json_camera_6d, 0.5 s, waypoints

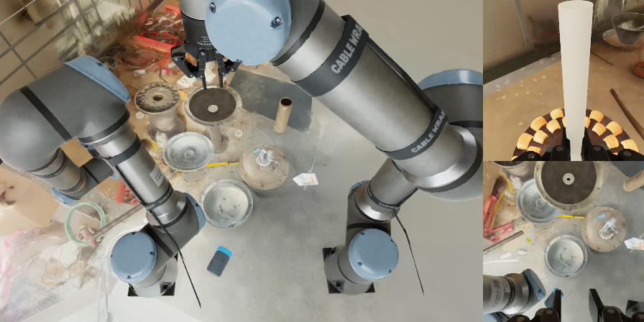R -58 -160 588, -2 45 89, 98 -16 10, 30. L -578 -150 1100, -47 -25 84, 84 -43 34, 13. Camera 973, 1 -52 -85
{"right": {"position": [-0.058, -0.160, 0.588], "rotation": [-0.193, -0.876, 0.442, 0.981, -0.163, 0.105], "gripper": 0.030}, "left": {"position": [-0.578, -0.150, 1.100], "rotation": [-0.278, -0.868, -0.412, 0.836, -0.430, 0.342], "gripper": 0.013}}

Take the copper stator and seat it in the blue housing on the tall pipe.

{"right": {"position": [-0.058, -0.160, 0.588], "rotation": [-0.192, -0.876, 0.443, 0.981, -0.162, 0.104], "gripper": 0.029}, "left": {"position": [-0.538, -0.182, 1.000], "rotation": [-0.065, -0.901, -0.428, 0.991, -0.109, 0.079], "gripper": 0.000}}
